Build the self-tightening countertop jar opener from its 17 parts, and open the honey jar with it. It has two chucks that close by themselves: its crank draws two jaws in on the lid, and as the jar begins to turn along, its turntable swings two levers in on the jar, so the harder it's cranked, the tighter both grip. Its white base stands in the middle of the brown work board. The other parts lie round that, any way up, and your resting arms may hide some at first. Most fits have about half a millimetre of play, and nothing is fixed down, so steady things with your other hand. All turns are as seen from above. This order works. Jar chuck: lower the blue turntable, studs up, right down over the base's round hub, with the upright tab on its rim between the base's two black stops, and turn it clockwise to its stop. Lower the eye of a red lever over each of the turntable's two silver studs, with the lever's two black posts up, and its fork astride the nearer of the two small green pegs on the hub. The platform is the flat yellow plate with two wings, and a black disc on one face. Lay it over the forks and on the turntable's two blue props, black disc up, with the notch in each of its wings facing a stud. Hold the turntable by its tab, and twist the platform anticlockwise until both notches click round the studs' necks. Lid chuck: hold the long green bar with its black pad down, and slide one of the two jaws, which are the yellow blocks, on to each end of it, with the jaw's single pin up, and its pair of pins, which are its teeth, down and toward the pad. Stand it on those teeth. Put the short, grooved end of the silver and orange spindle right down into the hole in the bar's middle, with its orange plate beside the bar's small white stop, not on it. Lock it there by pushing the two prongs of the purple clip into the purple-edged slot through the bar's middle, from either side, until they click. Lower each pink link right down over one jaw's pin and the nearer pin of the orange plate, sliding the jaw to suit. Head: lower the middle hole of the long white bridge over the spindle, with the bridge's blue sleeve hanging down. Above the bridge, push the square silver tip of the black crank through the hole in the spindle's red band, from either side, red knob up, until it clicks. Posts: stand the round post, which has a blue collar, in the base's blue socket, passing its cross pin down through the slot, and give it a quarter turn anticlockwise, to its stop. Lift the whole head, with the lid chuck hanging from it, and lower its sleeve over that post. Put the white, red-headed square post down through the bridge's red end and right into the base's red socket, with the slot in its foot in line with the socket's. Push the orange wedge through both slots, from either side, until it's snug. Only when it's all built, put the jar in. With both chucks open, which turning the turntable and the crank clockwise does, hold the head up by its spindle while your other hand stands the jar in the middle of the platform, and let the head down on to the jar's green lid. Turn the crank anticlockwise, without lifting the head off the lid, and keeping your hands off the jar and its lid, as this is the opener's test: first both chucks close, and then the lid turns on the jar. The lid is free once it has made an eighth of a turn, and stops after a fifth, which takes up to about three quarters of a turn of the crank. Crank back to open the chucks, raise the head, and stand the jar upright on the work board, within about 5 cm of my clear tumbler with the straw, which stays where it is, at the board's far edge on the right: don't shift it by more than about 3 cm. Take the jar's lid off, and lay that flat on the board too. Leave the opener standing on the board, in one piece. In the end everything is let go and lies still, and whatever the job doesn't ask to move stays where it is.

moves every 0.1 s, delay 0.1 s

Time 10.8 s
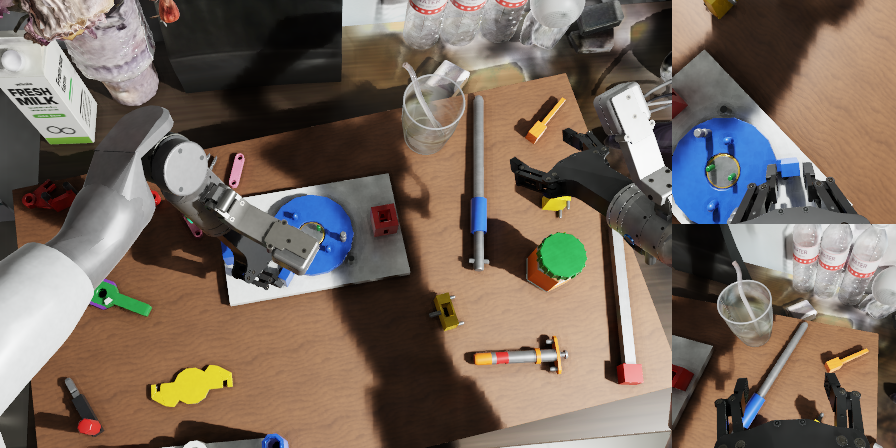C572 R560705345457558569586503551072e590697225 L480734311544587477453500412031e422641259

L478482510502479498522e467481482
L474487510503471497505e460483474
L466493508503469498500
L466494507503470497500
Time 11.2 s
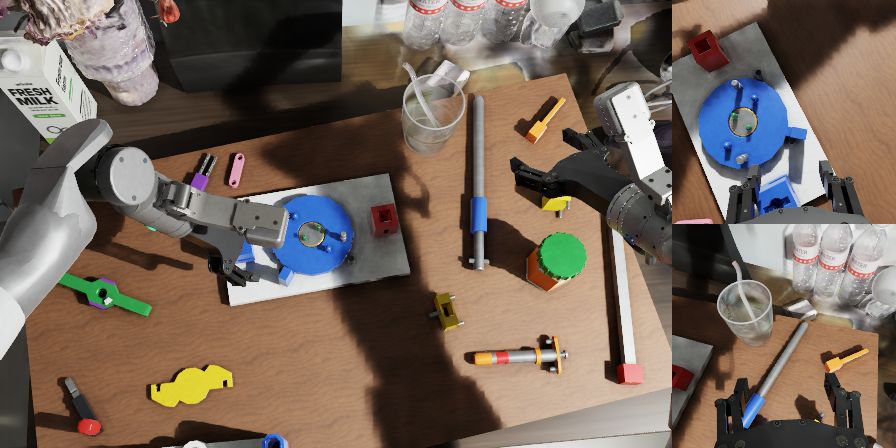C572 R560705345457558569586503551072e590697225 L471727316551586496486505401057e410636251

L466495507503470497500
L465496508503470497500
L465499507502470496500
L465500507502470496500e479512465
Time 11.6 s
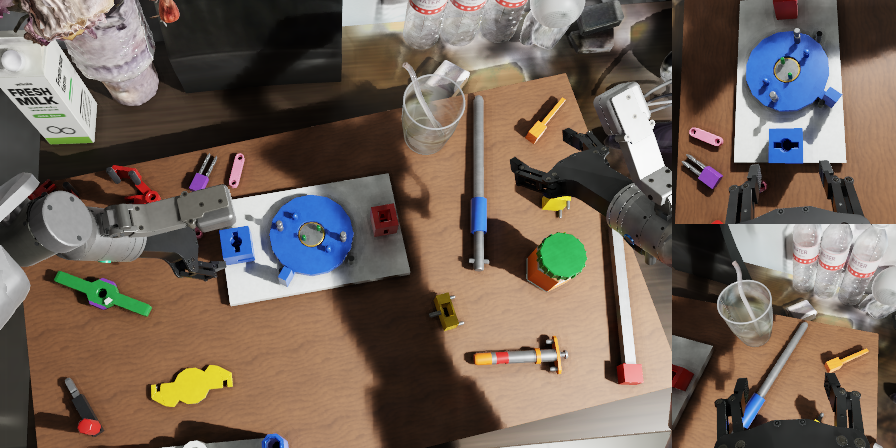C572 R560705345457558569586503551072e590697225 L459725319551583521525509404057e398635238

L464501507502470497500e482513466
L465501507503469496500
L464502507503469496500
L464503506502470497500
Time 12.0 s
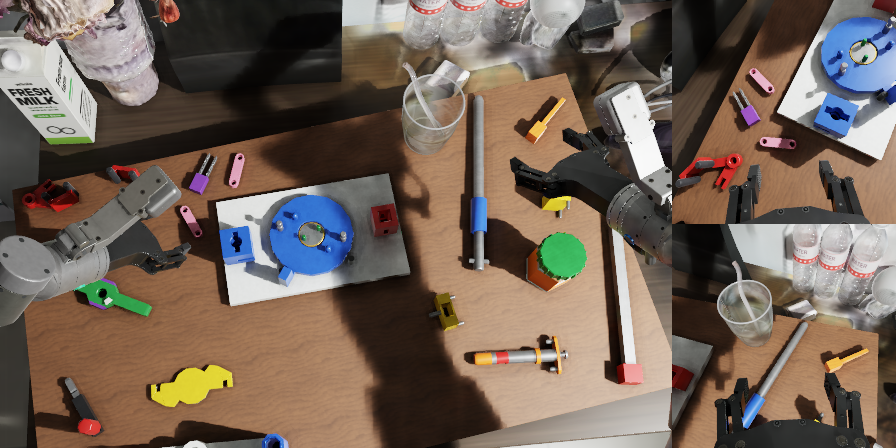C572 R560705345457558569586503551072e590697225 L442725324538579549570510429057e391640224

L464503507502470497500
L465503508502470497500
L465505508502470497500
L466505508503470497500
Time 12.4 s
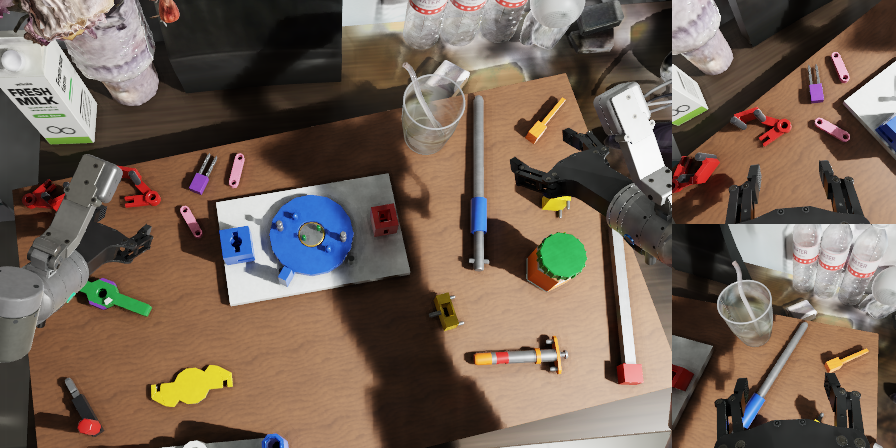C572 R560705345457558569586503551072e590697225 L427726328515575564594509468057e390643218

L466506509503470497500e504518498
L469507510502471497500e506521503
L471509511503470496500
L471509511503470497500
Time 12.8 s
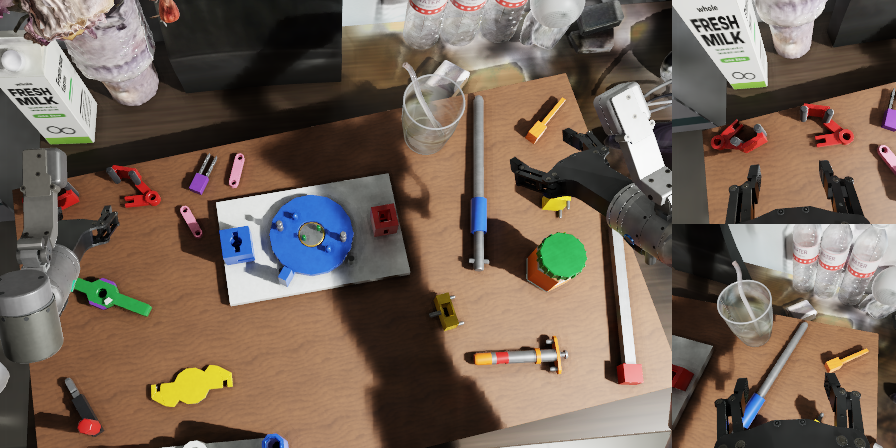C572 R560705345457558569586503551072e590697225 L412728331488572568599505513057e392650219

L478511510502474497500
L485510511502479498500
L491512510501488499500
L494512511500495499500
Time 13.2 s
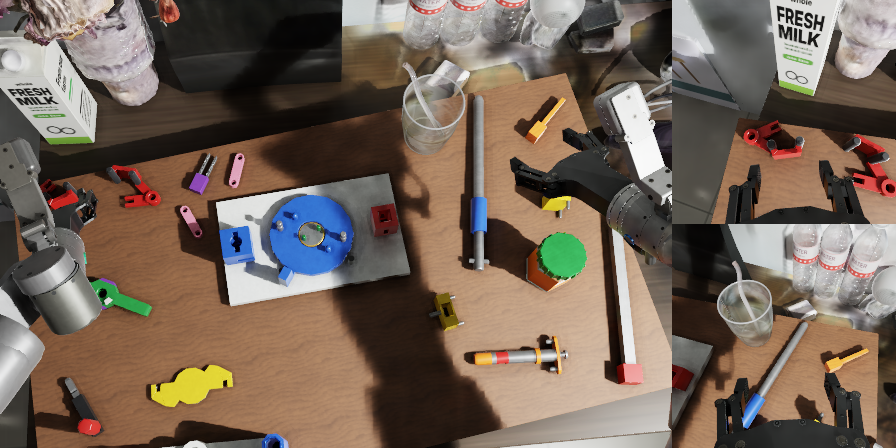C572 R560705345457558569586503551072e590697225 L404732336467571563589501546057e396656225

L495508506
L497503502
hold
hold
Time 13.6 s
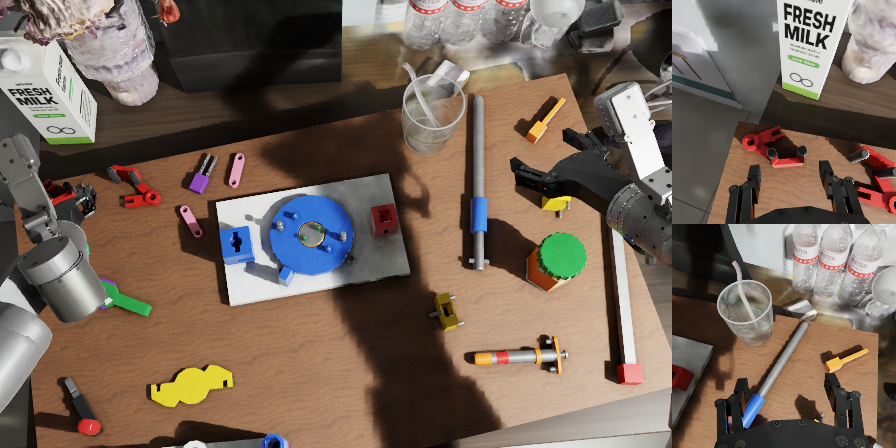C572 R560705345457558569586503551072e590697225 L403734338466571562588500548057e398658228

hold
L497506503
L496511506
L496511505500499500500
L496509504
L497507505
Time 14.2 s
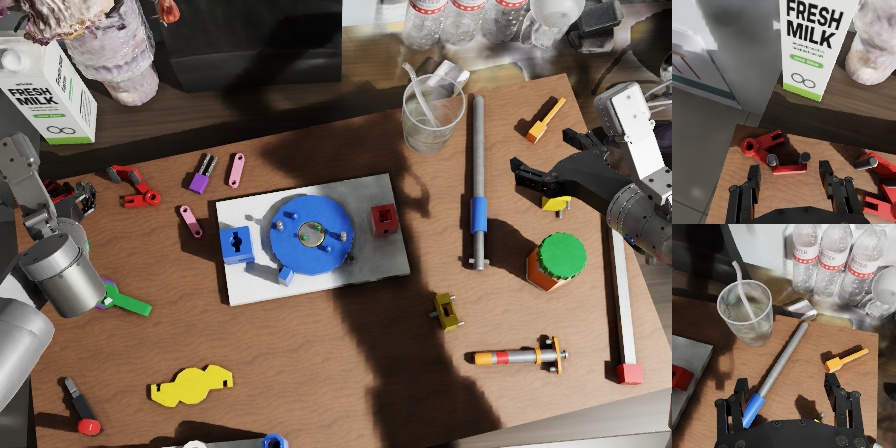C572 R560705345457558569586503551072e590697225 L401737340466571562587500549057e400659229

L497506505
L497506504
L497506504
L497506504
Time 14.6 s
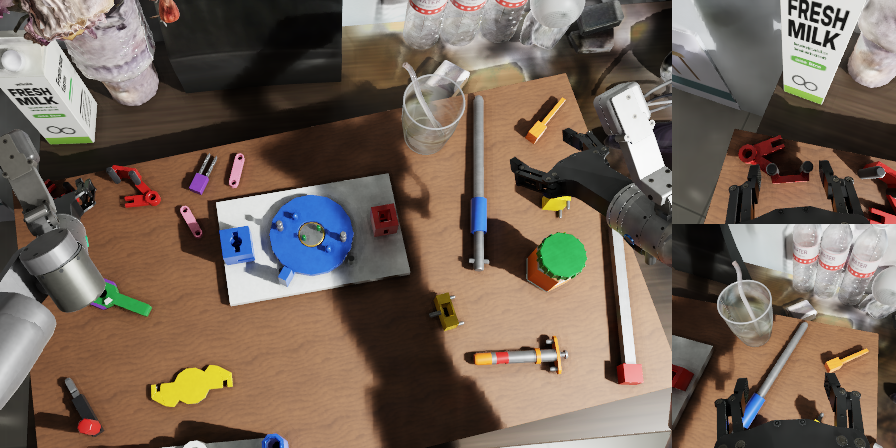C572 R560705345457558569586503551072e590697225 L400739341466571562587499549057e401660231

L498505503
L499503500499500500472
L500501499500500500472
L500500500500500500482
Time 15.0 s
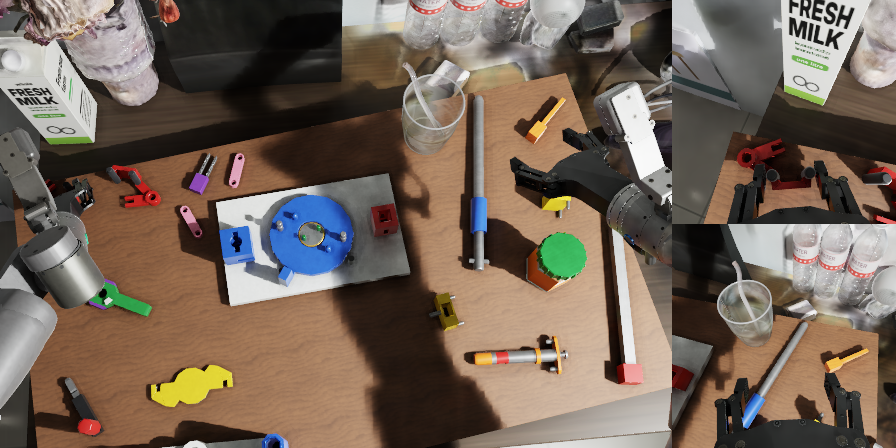C572 R560705345457558569586503551072e590697225 L399741343466571561587499549045e402661232

L500500500500500500489
L500500500500500500489
L500500500500500500489
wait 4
L500493500
L500485500
L507475498500506500490
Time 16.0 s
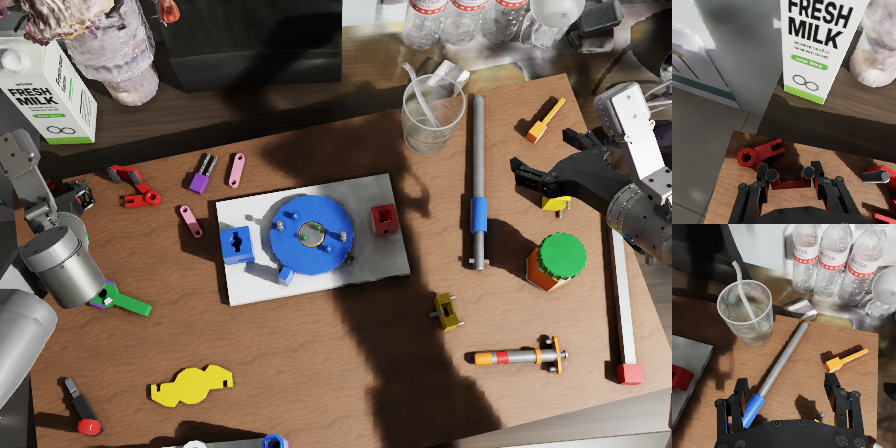C572 R560705345457558569586503551072e590697225 L400740342466571561587500549042e401660231

L515470496500513500490
L534471491501519500490
L549476485501522500490
L559482481500523500490
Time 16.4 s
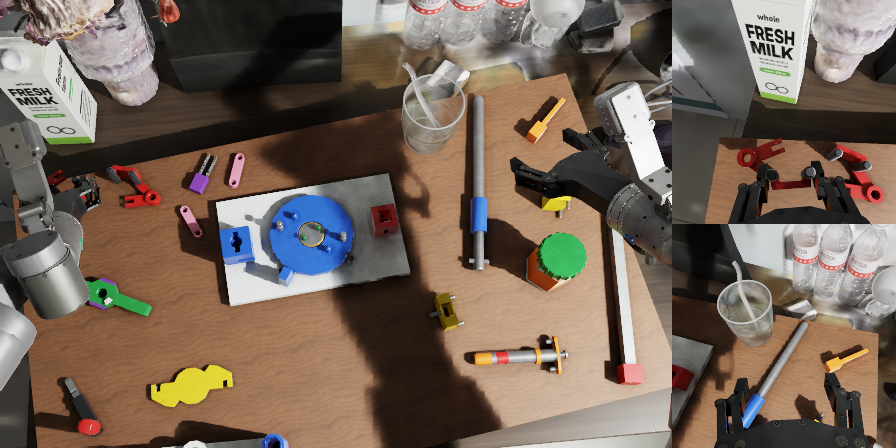C572 R560705345457558569586503551072e590697225 L410729340479571567595500530042e396655226

L558485481500521500490e494499488
L559487481500521500490e497502491
L560489481500520499490
L559491481501520500490
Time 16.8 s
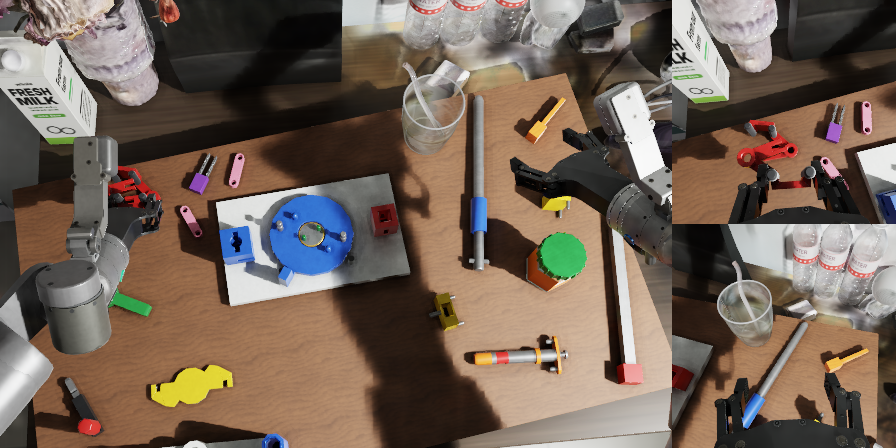C572 R560705345457558569586503551072e590697225 L434723333500571570600500499042e394653222

L559492480501521500490
L560494479500521500490
L561494481500521500490
L562497481500523499490
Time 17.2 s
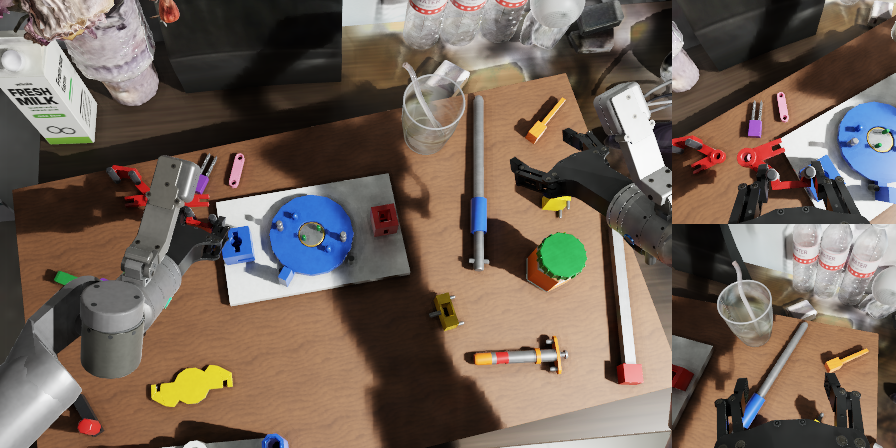C572 R560705345457558569586503551072e590697225 L459721326521571567595500470042e394653223

L562499480500523500490e510510513
L548506484500521500490e510510511
L539511487499520499490
L516517494499511500490
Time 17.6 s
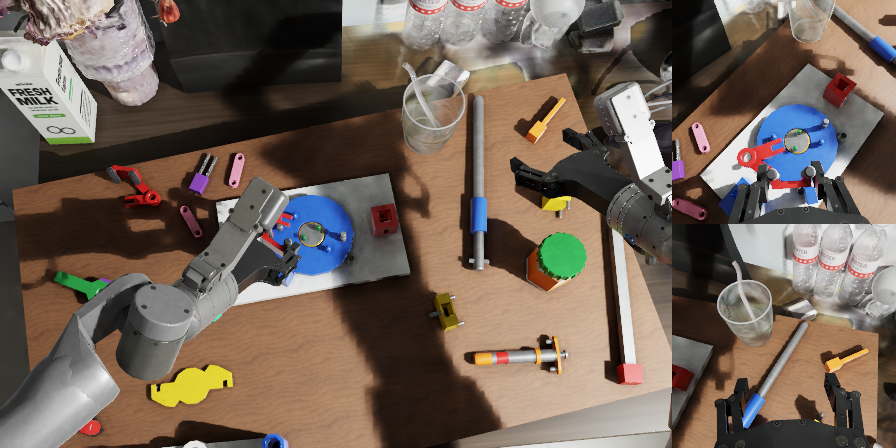C572 R560705345457558569586503551072e590697225 L482721320542571557580500441042e397656228

L505518499500504500490
L499512500
L500505499
hold
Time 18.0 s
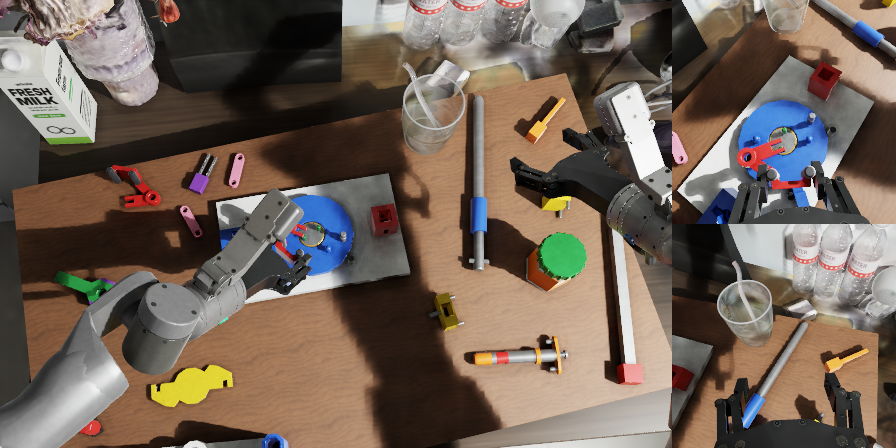C572 R560705345457558569586503551072e590697225 L484727319546571554576500435042e399657230

hold
L501501501
L501502502
L501503501
L500504500
L500504500
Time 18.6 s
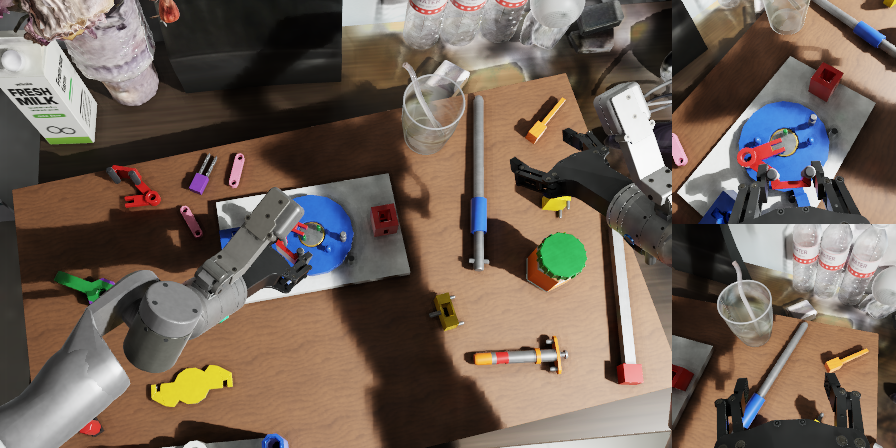C572 R560705345457558569586503551072e590697225 L484727319546571554576500435042e399657230

L500505500
L500505499
L500505499
L500506500
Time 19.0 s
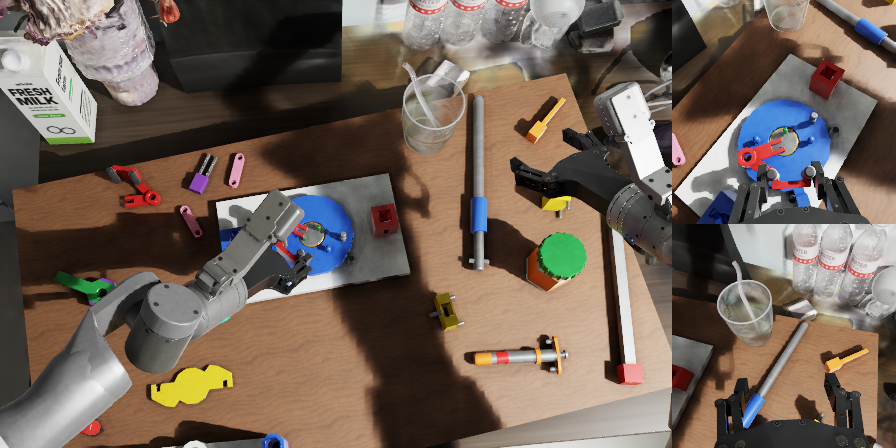C572 R560705345457558569586503551072e590697225 L484729319546571554576500435042e399658230

L500506500
L500506500
L500505500
L500506500
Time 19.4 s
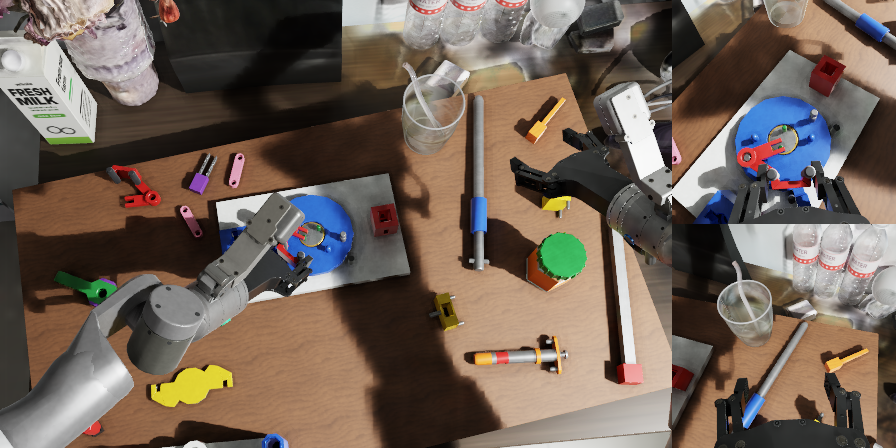C572 R560705345457558569586503551072e590697225 L484731319546571554576500435042e400658231

L500506500
L500506500
L500506500
L500505500
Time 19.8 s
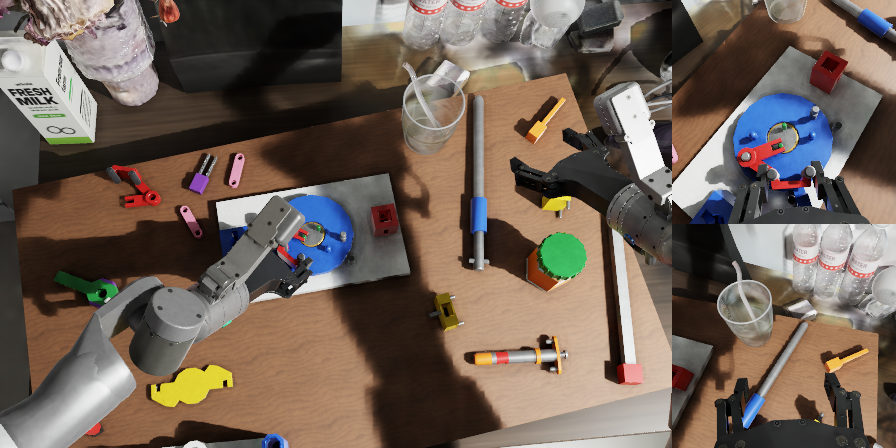C572 R560705345457558569586503551072e590697225 L484733319546571554576500435042e400659231

L500505500
L500504500
hold
hold
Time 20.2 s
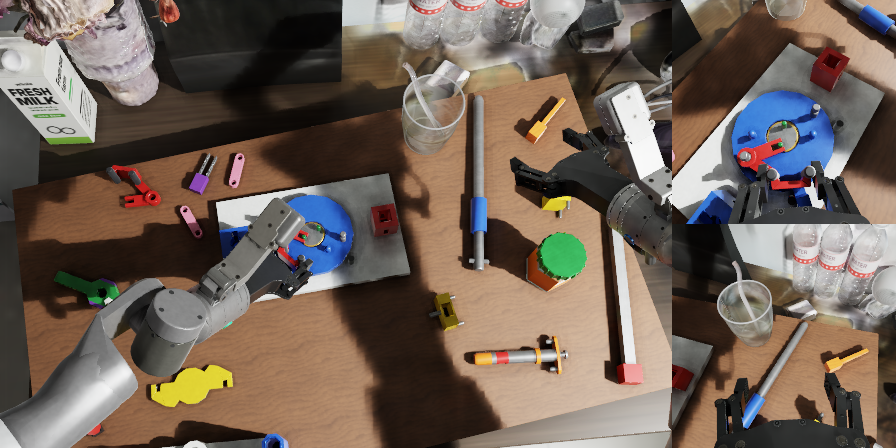C572 R560705345457558569586503551072e590697225 L484735319546571554576500435042e401659231

hold
L500501500500500501514
L500501500500500501506
hold
hold
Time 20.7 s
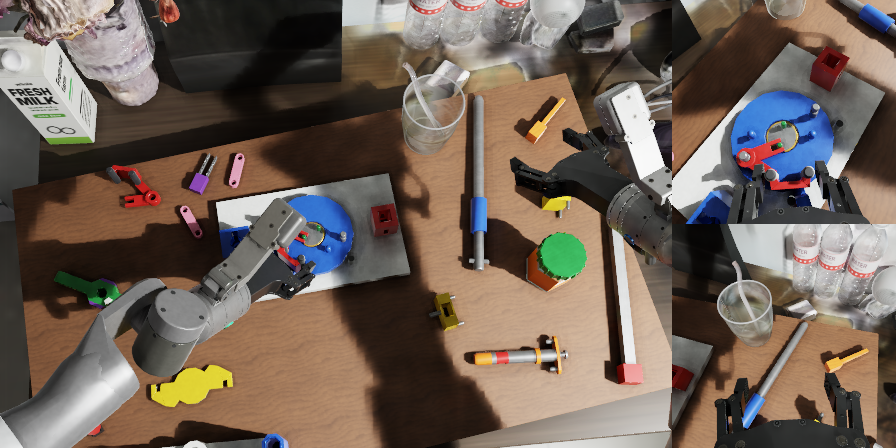C572 R560705345457558569586503551072e590697225 L484735319546571554576500435050e401660231

hold
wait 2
L496494496
L493488492
L483480488500497500511
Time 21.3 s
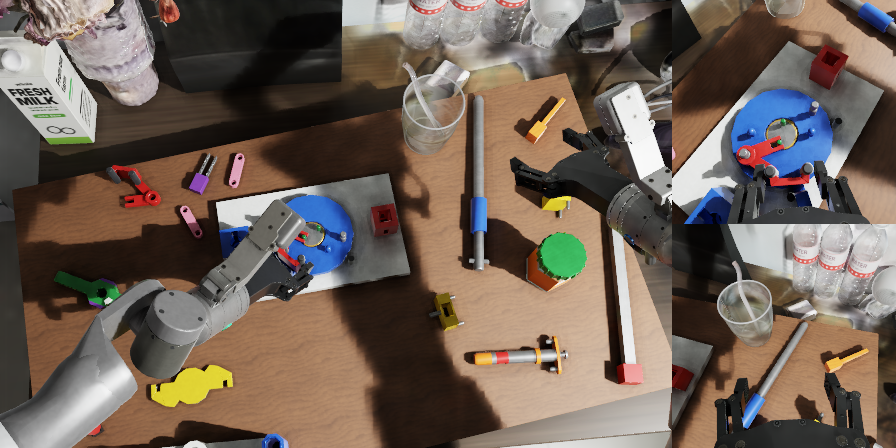C572 R560705345457558569586503551072e590697225 L484734318545571553576501435048e400659229

L475474487500495499511
L457479499500491499507
L443486512500486500500
L436492522501484500500
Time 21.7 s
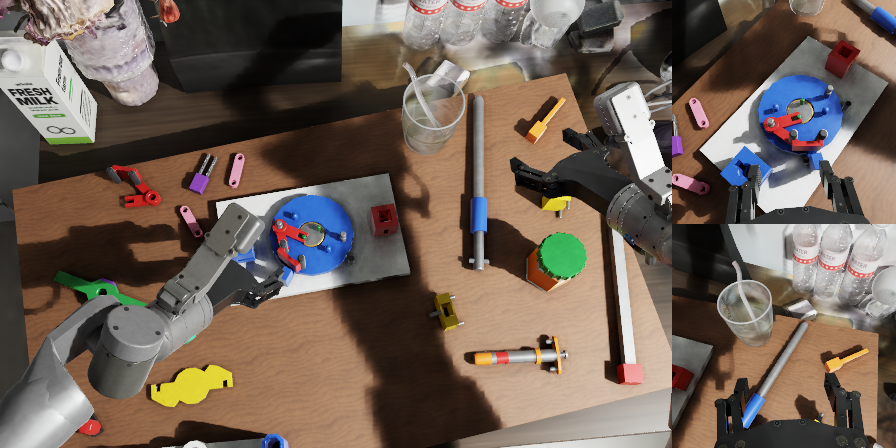C572 R560705345457558569586503551072e590697225 L474727315542571556580500441058e394654222

L437496526501485500500
L437501528500485500500e497502489
L438503530501486500500e500505494
L439508531500485500500
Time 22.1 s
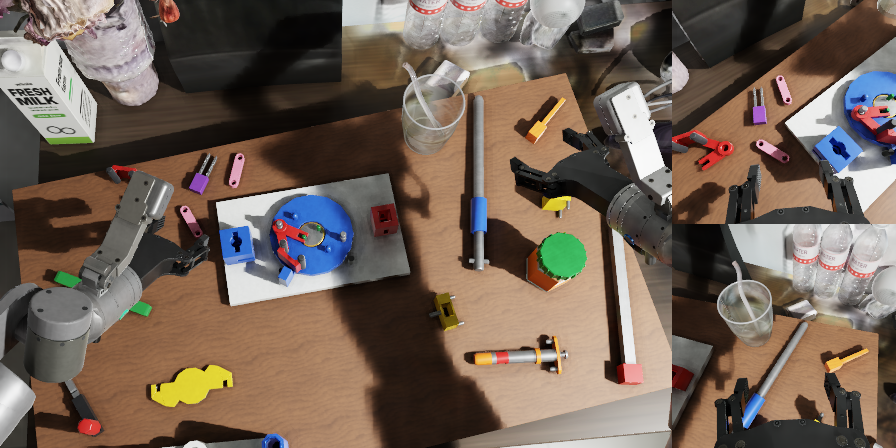C572 R560705345457558569586503551072e590697225 L445725325527571565592500461058e391652216

L440510533500484500500
L456511533501486500500
L468514530500488500500
L486515523500493499500
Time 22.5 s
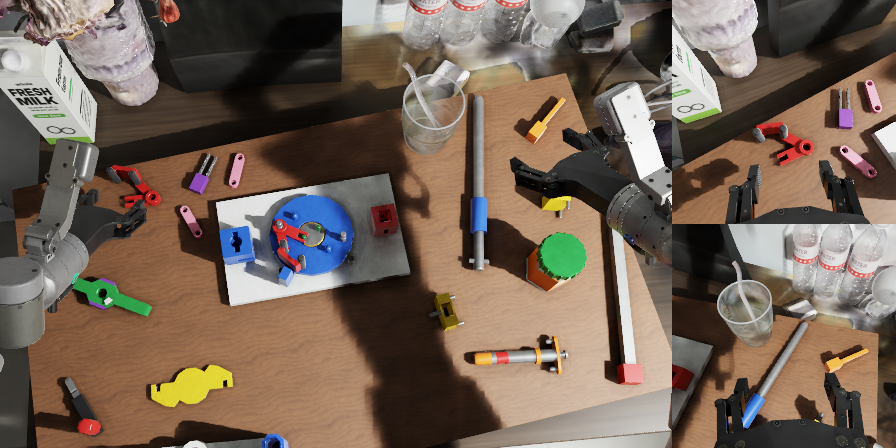C572 R560705345457558569586503551072e590697225 L424730337513571569598501481058e393654219

L496513517
L501508508
L501503502
hold
